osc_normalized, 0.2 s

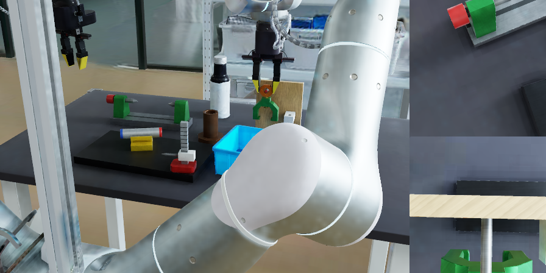R 745 -178 154, 0 0 -100, 0 -100 0, 36. L 620 332 220, 8 -3 -100, -38 -93 0, 43. Camera -563 -394 560, 88 27 -39, 29 -96 -1

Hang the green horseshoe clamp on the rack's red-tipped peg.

[0.073, 0.003, -0.011, 0.000, 0.000, 0.000, 1.00, 0.000, 0.000, 0.000, 0.000, 0.000, 0.000, -0.04]
